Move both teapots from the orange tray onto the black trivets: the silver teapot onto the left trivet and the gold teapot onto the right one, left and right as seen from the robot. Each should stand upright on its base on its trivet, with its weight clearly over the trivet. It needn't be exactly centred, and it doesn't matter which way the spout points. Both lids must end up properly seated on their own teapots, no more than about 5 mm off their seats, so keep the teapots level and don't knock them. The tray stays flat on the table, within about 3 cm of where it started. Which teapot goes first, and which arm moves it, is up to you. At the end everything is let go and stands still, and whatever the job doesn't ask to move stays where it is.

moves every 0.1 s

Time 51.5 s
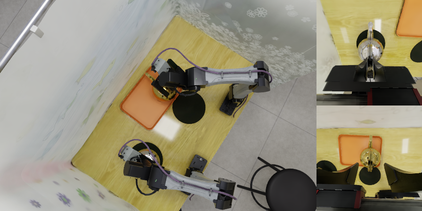C582 R510783317448578535556500583087 L485792224464590523555500583014

R497503501 L493490508506504505490
R498502501 L494491508505504504490
L494491506505503504490
L495493505503502503490
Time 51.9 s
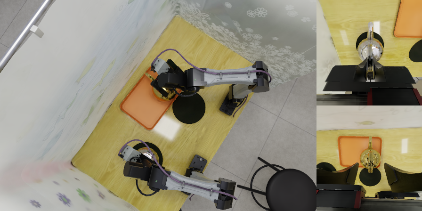C582 R509783317449577537558499582087 L484791225463589528558499582014

L496494503502501502490
L497495502
L497496501
L497496500
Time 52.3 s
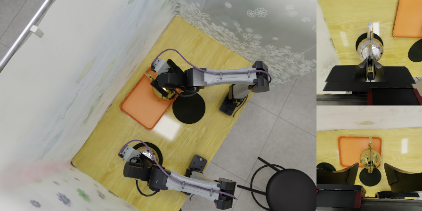C582 R509783317449577537558499582087 L484791226463588529558498581014

L497496500
L497496500
L498497500
hold
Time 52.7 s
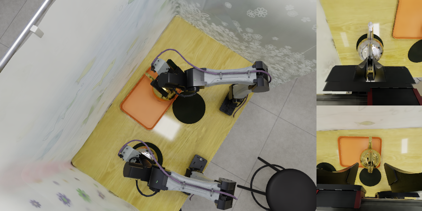C582 R509783317449577537558499582087 L483790226462588529558498581014

hold
hold
R501503499499500499493 L500505499
R501505499499500499493 L500510499
R501510498499501499481 L500515500
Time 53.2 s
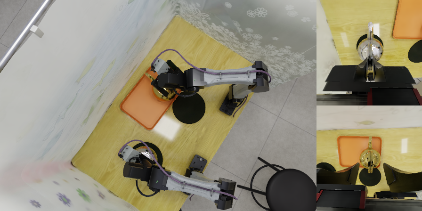C582 R510784317449578537558498582078 L483789226461587529558499581014

R501513497499501500485 L501521499
R499515497499501501476 L503525499
R498514498500501501484 L505525498
R497510500500501502482 L505520498
